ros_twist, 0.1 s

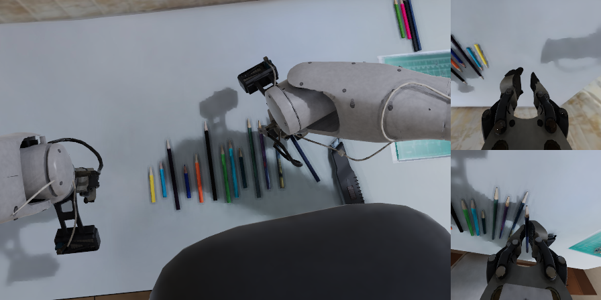R 362 -127 42, 1 -1 -100, 36 -93 2, 6. L 310 280 82, 0 0 -100, 4 100 0, 14. Camera 192 25 1008, 15 -2 -99, -16 -99 0

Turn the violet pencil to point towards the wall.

right_twist: {linear: {x: 0.007, y: 0.019, z: -0.024}, angular: {x: 0.09, y: 0.05, z: -1.37}}
right_gripper: {position: 0.000}
left_twist: {linear: {x: 0.000, y: 0.000, z: 0.000}, angular: {x: 0.00, y: 0.00, z: 0.00}}
left_gripper: {position: 0.012}
